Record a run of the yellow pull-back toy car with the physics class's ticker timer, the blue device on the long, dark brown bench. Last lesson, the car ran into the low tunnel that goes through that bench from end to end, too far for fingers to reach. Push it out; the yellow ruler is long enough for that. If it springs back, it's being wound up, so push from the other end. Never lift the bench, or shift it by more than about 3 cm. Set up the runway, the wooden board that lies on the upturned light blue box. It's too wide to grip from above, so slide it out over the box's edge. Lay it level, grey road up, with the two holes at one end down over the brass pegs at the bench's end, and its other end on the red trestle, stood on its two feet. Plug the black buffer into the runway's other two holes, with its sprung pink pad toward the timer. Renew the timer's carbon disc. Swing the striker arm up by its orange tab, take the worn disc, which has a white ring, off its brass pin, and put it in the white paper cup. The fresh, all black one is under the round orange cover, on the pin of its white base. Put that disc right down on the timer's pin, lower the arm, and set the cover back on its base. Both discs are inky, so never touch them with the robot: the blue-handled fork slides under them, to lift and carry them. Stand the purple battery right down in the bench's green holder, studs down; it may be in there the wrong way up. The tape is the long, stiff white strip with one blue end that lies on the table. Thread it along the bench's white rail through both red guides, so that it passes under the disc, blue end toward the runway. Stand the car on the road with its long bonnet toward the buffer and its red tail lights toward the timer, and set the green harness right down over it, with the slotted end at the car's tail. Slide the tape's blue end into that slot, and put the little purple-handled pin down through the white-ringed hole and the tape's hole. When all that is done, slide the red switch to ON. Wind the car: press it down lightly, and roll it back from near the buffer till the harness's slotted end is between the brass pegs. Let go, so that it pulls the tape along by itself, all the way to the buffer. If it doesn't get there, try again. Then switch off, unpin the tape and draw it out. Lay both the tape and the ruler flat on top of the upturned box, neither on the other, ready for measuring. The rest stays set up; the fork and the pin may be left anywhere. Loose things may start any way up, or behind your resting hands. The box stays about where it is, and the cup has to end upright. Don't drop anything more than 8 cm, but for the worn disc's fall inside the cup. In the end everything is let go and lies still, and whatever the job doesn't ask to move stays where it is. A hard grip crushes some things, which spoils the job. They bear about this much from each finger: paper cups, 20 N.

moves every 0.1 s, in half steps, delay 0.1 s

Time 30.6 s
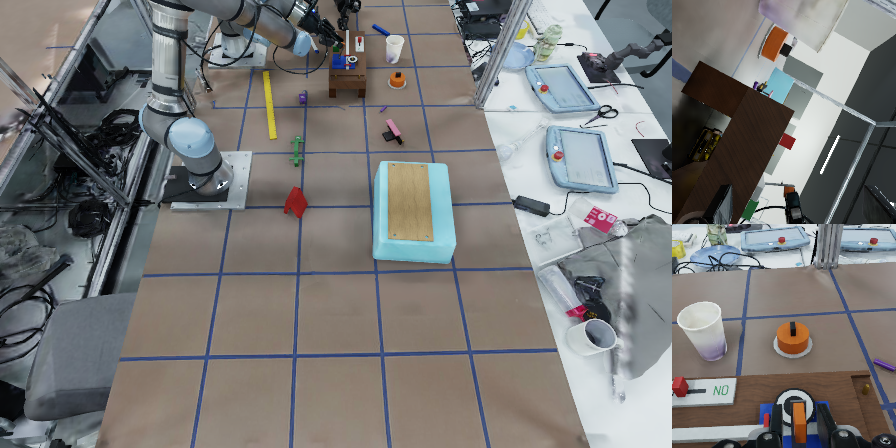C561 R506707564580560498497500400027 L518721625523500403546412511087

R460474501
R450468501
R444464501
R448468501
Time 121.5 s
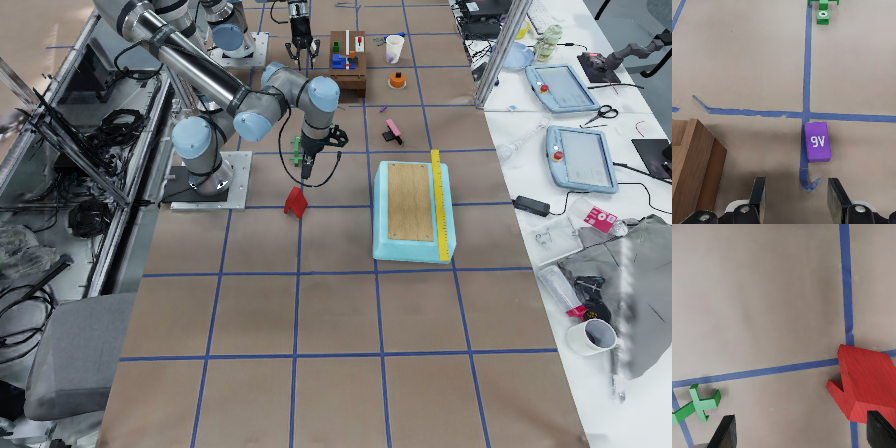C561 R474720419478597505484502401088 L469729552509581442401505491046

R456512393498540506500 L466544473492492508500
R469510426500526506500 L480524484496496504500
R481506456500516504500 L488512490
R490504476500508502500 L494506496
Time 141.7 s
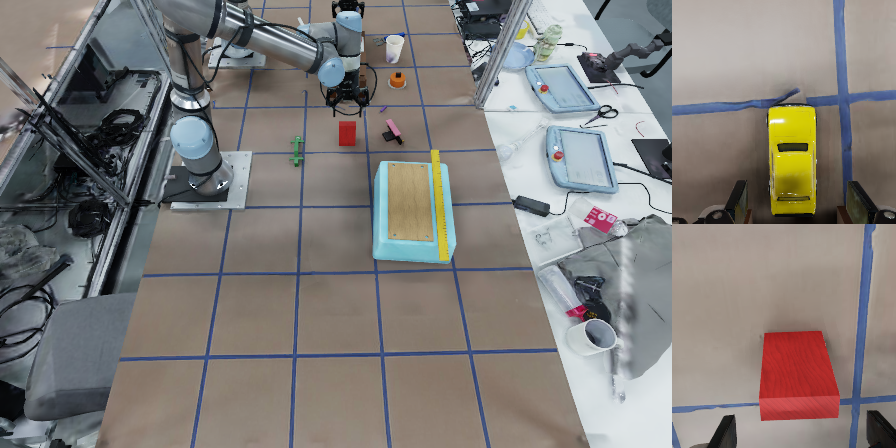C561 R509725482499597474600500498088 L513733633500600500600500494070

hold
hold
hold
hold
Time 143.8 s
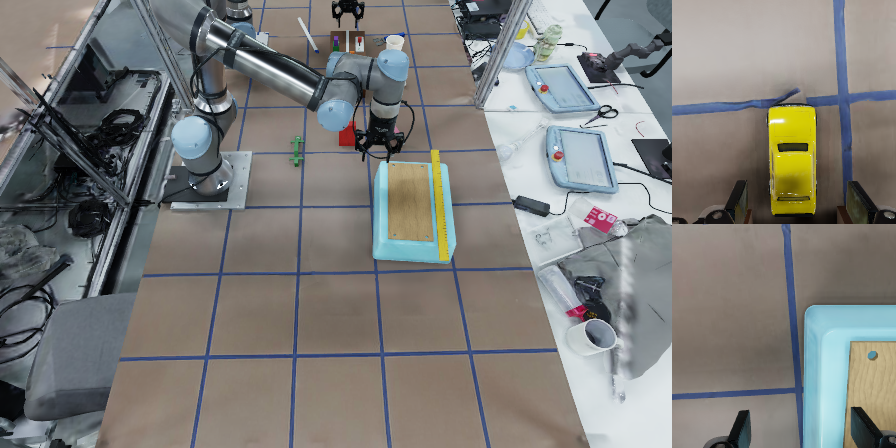C561 R530710418494599489600505495070 L513733633500600500600500494070

R573506279512504496500
R573510277512502496500
R575514277512502494500
R575514277512502494500
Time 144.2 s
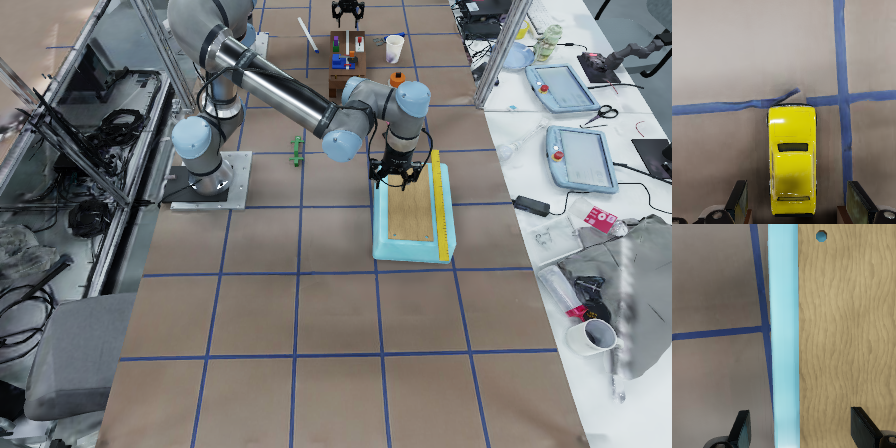C561 R539710392496600493600504494070 L513733633500600500600500494070

R571514291510502494500
R565514305510502494500
R554512339508502496500
R542512369506502496500
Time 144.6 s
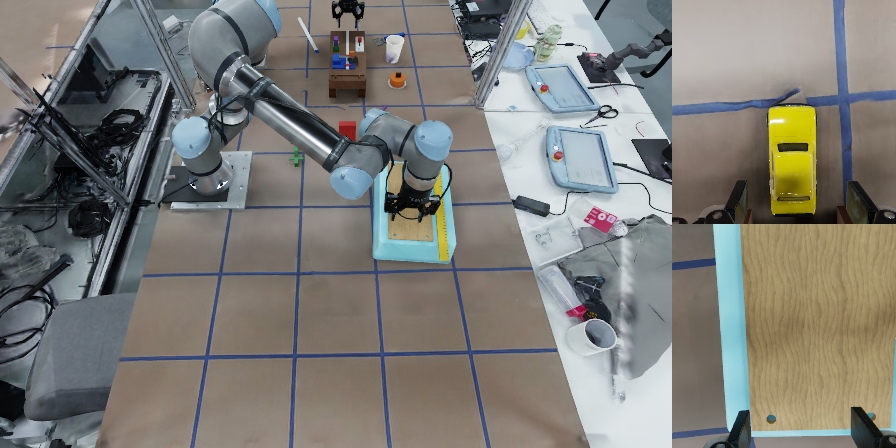C561 R548712367498600498600502493070 L513733633500600500600500494070

R527508412
R515506444
R508504470
R504504484
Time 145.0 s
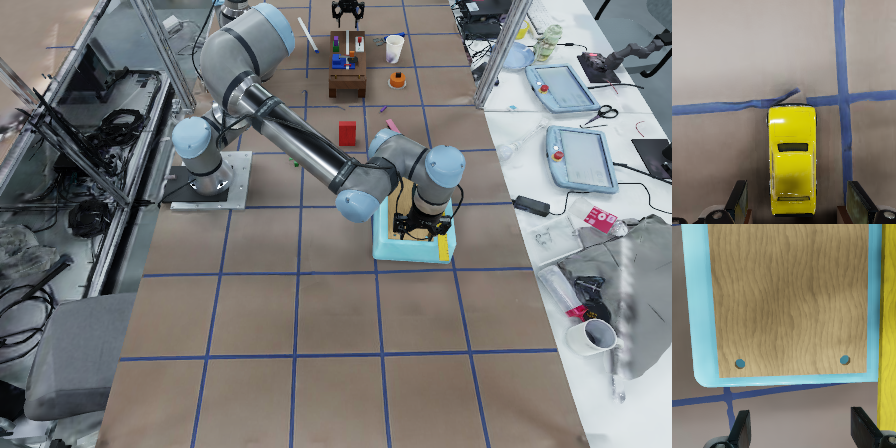C561 R552713354500600500600500492070 L513733633500600500600500494070

R500504492
R500504494
R498504496
hold
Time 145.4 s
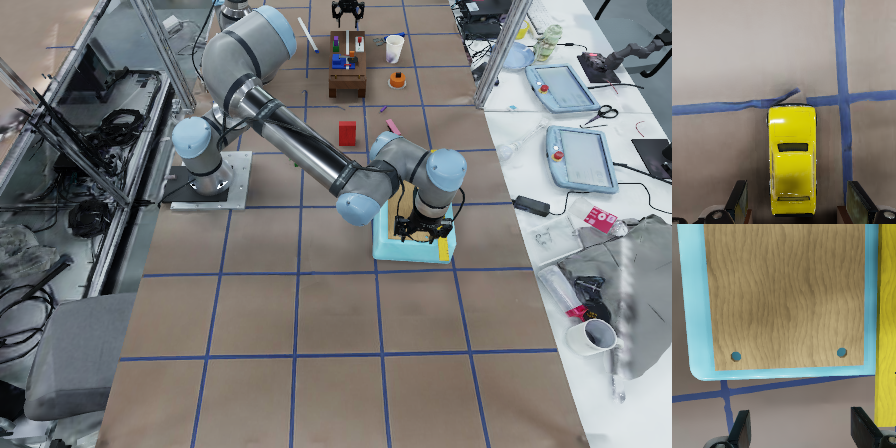C561 R553713353500600500600500492070 L513733633500600500600500494070

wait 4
R500506502
R498512504
R498530504
R496546504
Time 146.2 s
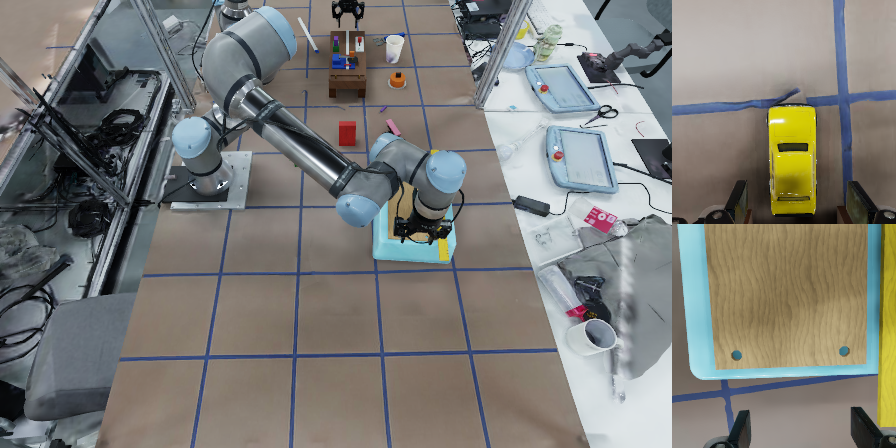C561 R552714353500600500600500492070 L513733633500600500600500494070

R496558506
R494564506
R496558506
R498550506
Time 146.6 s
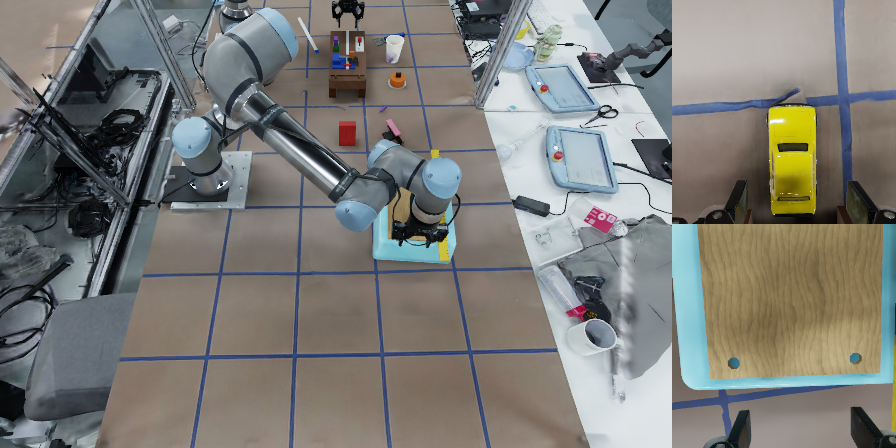C561 R552720353500600500600500492070 L513733633500600500600500494070

R500536510
R500524512
R502516518
R502508522
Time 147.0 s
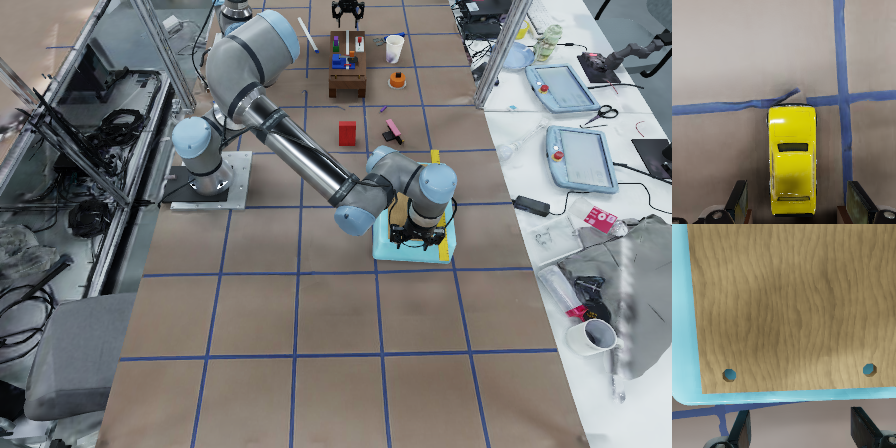C561 R551725354500600500600500492070 L513733633500600500600500494070

R502504530
R504502534
R505498544
R505500552
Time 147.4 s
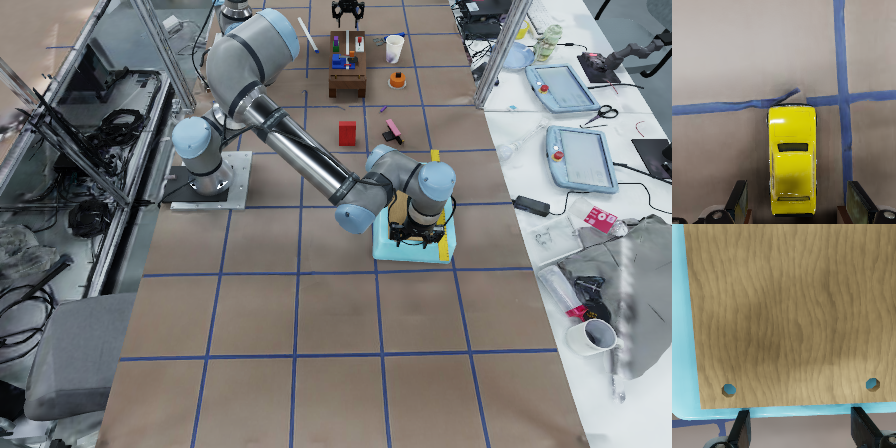C561 R552726356500600500600500492071 L513733633500600500600500494070

R505500556
R505500560
R505500560
R505500558
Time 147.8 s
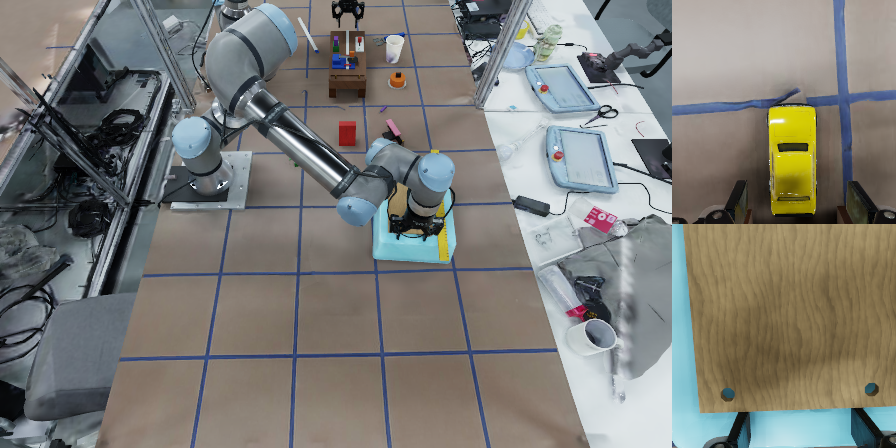C561 R552726362500600500600500492071 L513733633500600500600500494070

R500500500
hold
R500500482
R498500480
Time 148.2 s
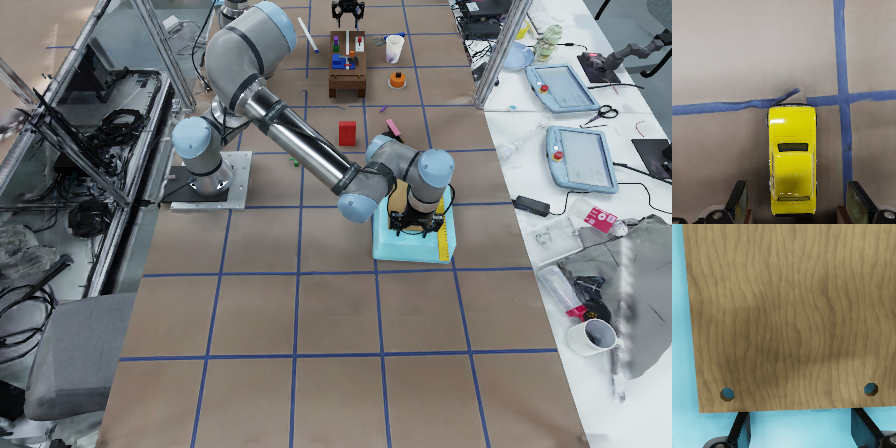C561 R552726364500600500600500492071 L513733633500600500600500494070

R500500482
R500500488
R500500494
hold
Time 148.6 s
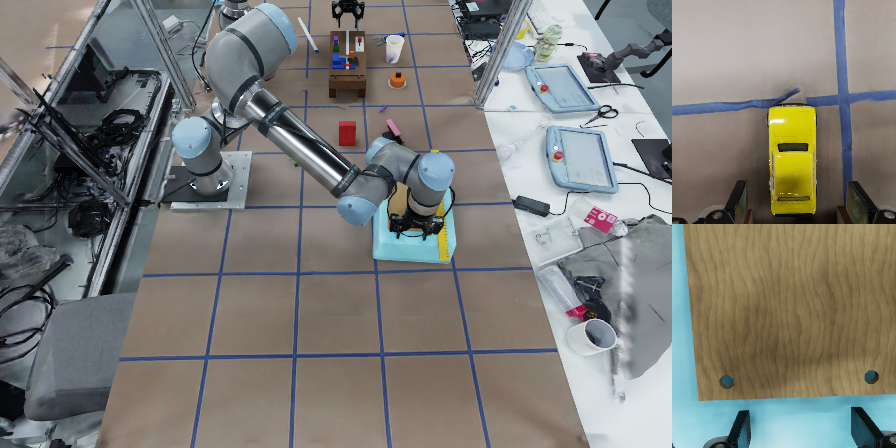C561 R552726362500600500600500492071 L513733633500600500600500494070

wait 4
R500500502
R500498508
R500498512
R500498518
R500498524
R500498528
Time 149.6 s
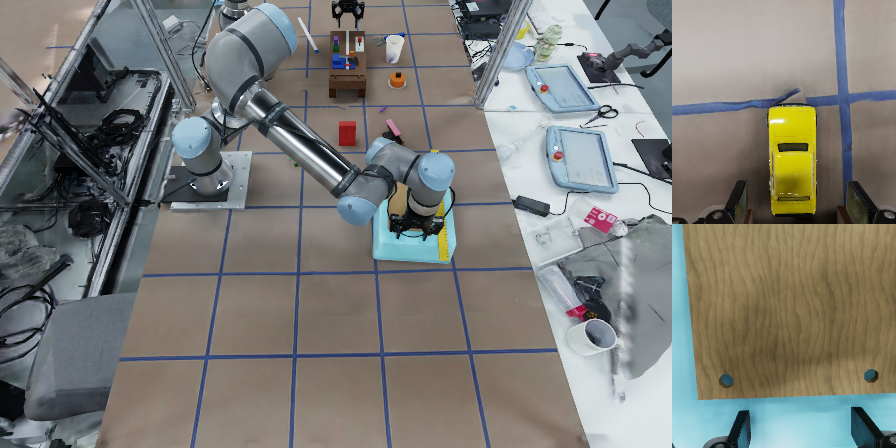C561 R552726362500600500600500492071 L513733633500600500600500494070

R500498530
R502498532
R502498532
R502498532
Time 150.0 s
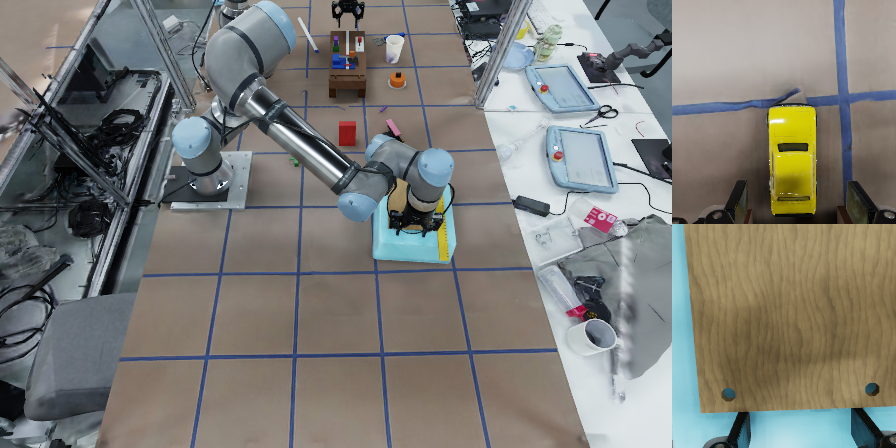C561 R552726365500600500600500492071 L513733633500600500600500494070

R502498532
R502498526
R502498522
R500498516
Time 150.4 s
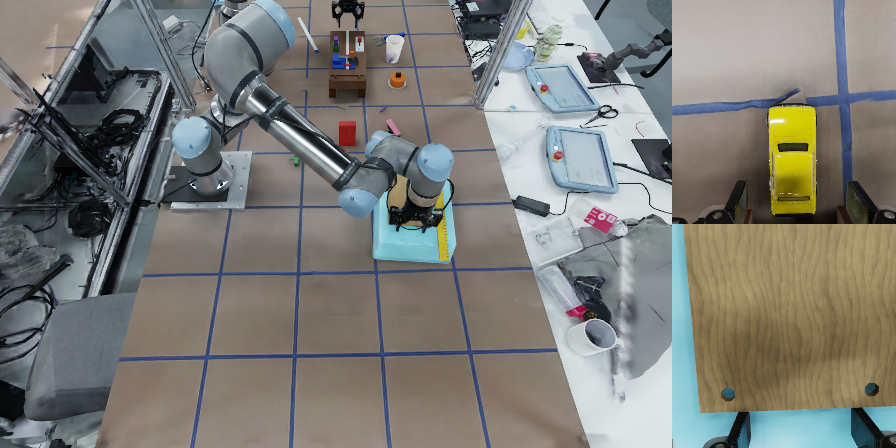C561 R552726368500600500600500492071 L513733633500600500600500494070

R500498512
R500498508
R500498506
R500498506
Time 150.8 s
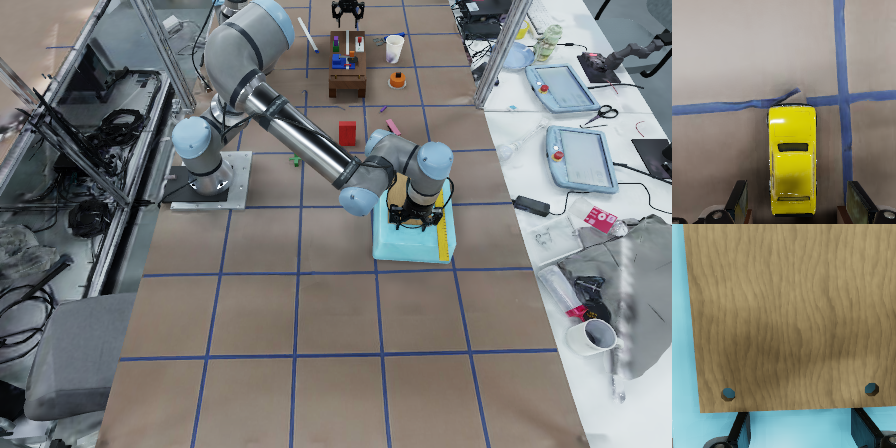C561 R552726370500600500600500492071 L513733633500600500600500494070

R500498506
R500498504
hold
hold
hold
